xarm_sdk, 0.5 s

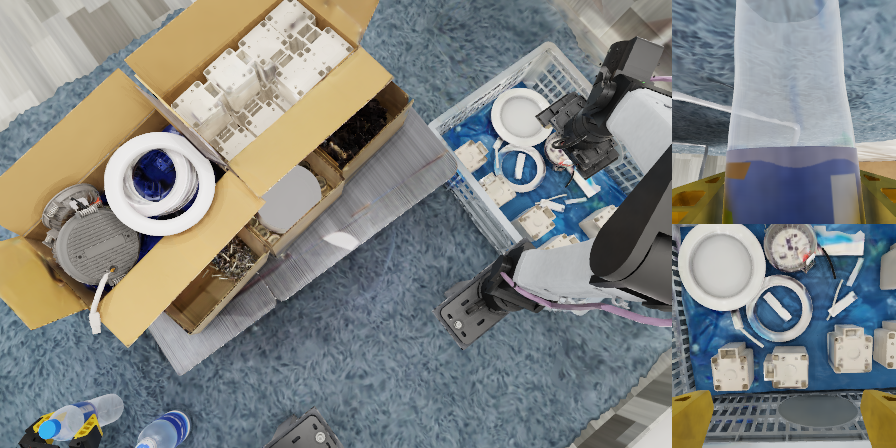R 123 -495 279, -1 -29 -96, -100 7 -1, 79. L 276 514 135, 50 -52 -69, 70 71 -2, 56. Camera 148 -3 996, 15 -11 -98, -61 -79 0
right.set_servo_cartesian([123.4, -495.3, 278.7, -179.5, -16.8, -93.9])
right.set_gripper_position(710)
left.set_servo_cartesian([276.1, 513.9, 134.7, -178.3, 46.0, 136.5])
left.set_gripper_position(504)

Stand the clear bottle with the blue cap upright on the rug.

right.set_servo_cartesian([123.4, -495.1, 278.7, -179.5, -16.8, -93.9])
right.set_gripper_position(717)
left.set_servo_cartesian([281.5, 517.5, 135.3, -178.8, 48.1, 137.4])
left.set_gripper_position(455)
